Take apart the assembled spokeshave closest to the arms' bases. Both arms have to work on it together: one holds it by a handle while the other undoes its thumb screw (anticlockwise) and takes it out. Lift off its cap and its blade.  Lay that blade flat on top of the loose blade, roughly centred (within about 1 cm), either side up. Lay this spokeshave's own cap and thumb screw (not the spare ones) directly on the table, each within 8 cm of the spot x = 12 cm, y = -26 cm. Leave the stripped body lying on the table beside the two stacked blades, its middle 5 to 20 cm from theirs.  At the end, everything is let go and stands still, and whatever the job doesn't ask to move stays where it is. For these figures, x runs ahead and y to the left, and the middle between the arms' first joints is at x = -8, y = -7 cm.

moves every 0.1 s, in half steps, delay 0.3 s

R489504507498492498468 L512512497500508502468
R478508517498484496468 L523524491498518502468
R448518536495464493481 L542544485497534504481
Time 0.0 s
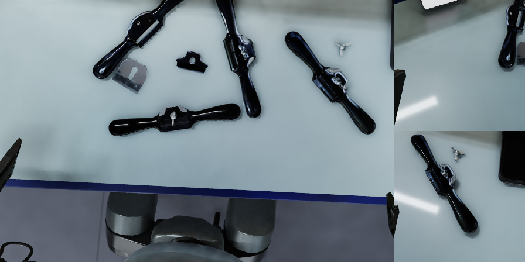C603 R570629201477559577597506523082e561625139 L434631224540558571587502450082e427630162

R425526549491446489500 L554556479497544508500
R399534564488428483500e550468550 L562566476497550508500e515490454
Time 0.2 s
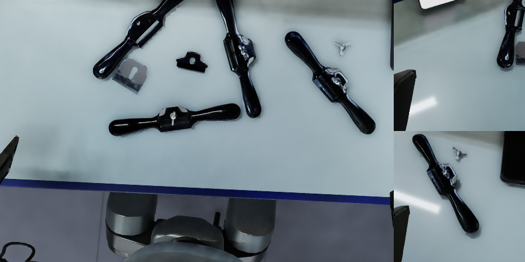C603 R569629202475560576596507526053e562625140 L435633223542558570585502447053e428631161

R388542570486422484500e557460574 L566566476497552508500e505480459
R381546567484418486500 L572562477498554504500
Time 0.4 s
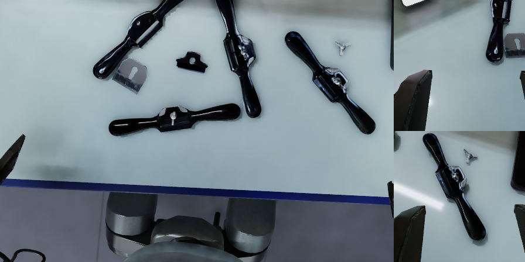C603 R563631207466562571592504540051e564624143 L440637222549559564578502438051e430632158

R382550560482418488500 L574560481500554502500
R392552543484418482500 L570566478498552504500
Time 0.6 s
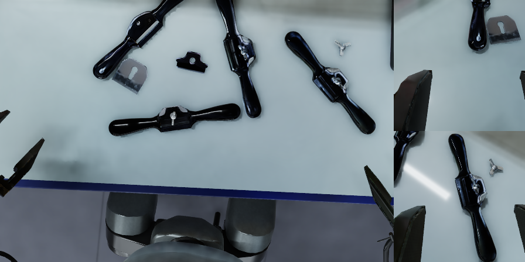C603 R554634213456567559580500560051e569621150 L444644220555563555568503427051e431631155

R401556528485420478500 L565570474497552506500e481484508
R413554510496420468500 L565566472497552506500e474482517
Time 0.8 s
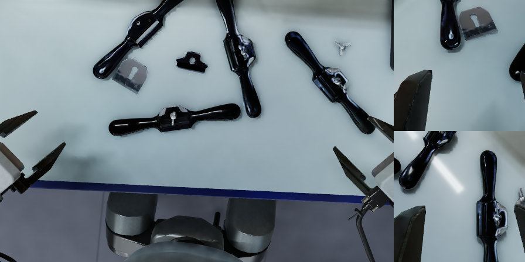C603 R544636220445571545562498578051e573618159 L451649219563563545556504417051e432630154

R422552501508420463500 L565564472497550504500
R428548488516418462500 L552548480498538502500
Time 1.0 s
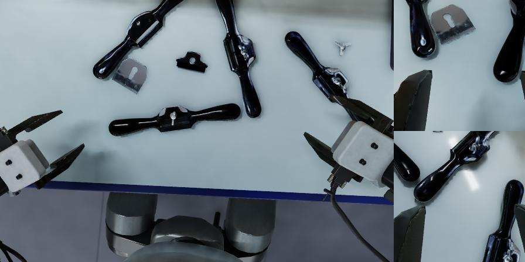C603 R534640224440575528541499591051e574616170 L457655217568565535543504410051e430629154

R431540482520416461500 L538536483498528502500
R435536480522416461500 L521518489498516502500
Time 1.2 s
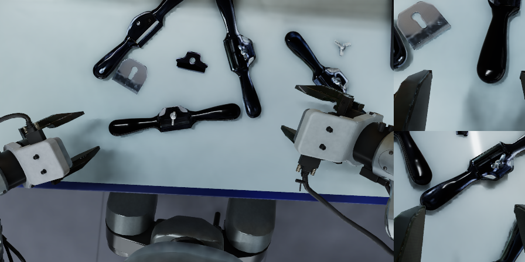C603 R527644224443581515517494598051e573614178 L462660215571566524529503404051e429629156

R437534479524416461500 L509508495500508500500e489492507
R437534481524416461500e456478574 Le488488503
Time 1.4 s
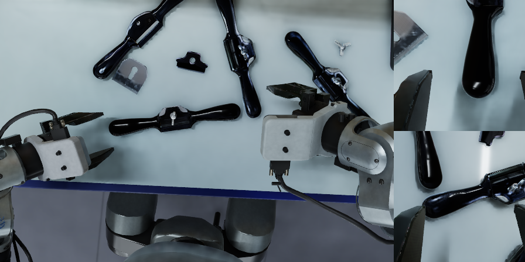C603 R520647223449586506491488599051e571614184 L466664214572567517520503402051e428629158

R440532483524416461500e447472575 L504498500
R441534481522416461500 L508494499
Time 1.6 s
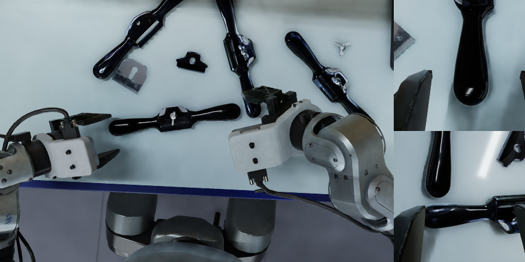C603 R514650221458591499465485592051e567613190 L467665213572568515517503402051e428629159

R439536481522418463500 L506494499
R444532487524422465500 L504494500
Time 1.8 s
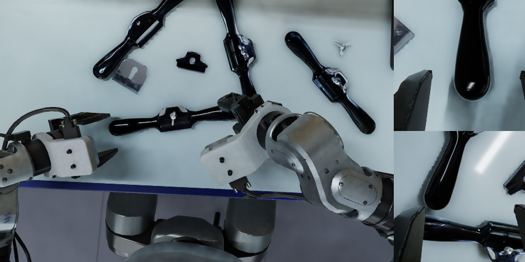C603 R508653219469595496441484579051e562612196 L467666213571569514517503401051e427628159

R447528492524424465500e410466553 L502496500
R457522495520436469500e418460542
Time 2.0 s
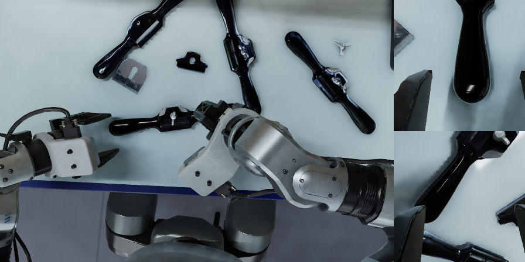C603 R502656216480598495421487560051e556611202 L467666213572568514517503401051e427628160

R463518496517448476500
R475514497510466485500
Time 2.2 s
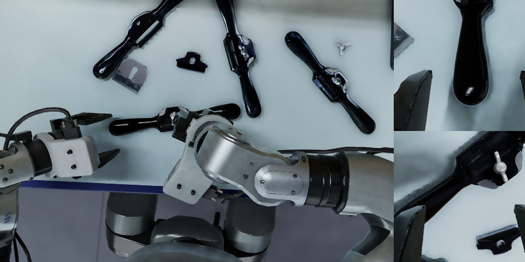C603 R497659215490600498408492539051e548609207 L467665213572568514517503401051e427628160

R480504502509474491500
R489496509507486495500e477474509
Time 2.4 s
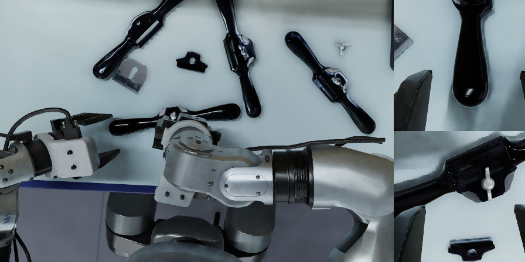C603 R493661214499600502403498522051e541606210 L467665213572568514516503401051e427628160

R491494509506492499500e485476506
R495494507
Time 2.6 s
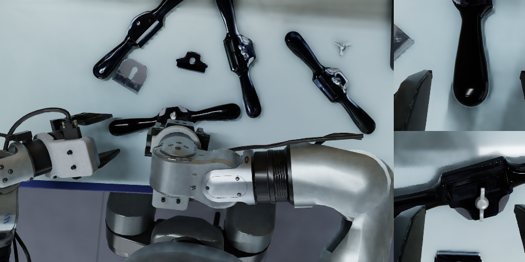C603 R492662213502600503401502515051e538606211 L467665213572568514516503401051e427628160

R494494503
R493492505
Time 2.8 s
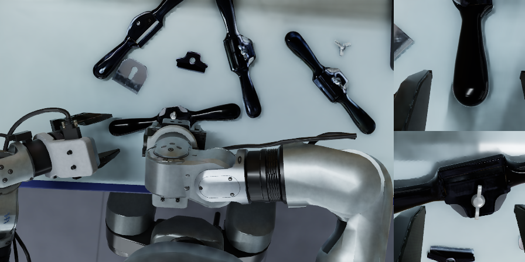C603 R492662214503600505401503511051e537604211 L467665213572568514516503401051e427628160

R493492505
R495492505
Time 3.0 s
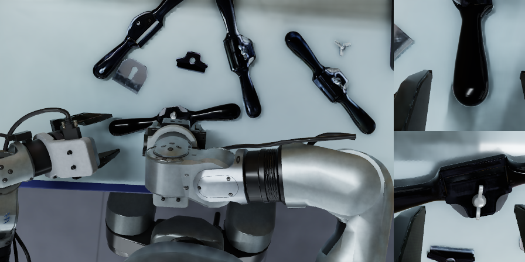C603 R492663213503600505401503511051e537604212 L467665213572568514516503401051e427628160

R494494503
R496496502
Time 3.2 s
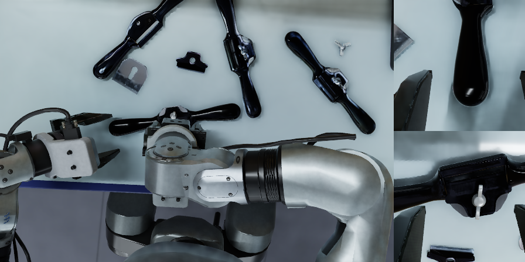C603 R492662214503600505401503511051e537603212 L467665213572568514516503401051e427628159

hold
hold
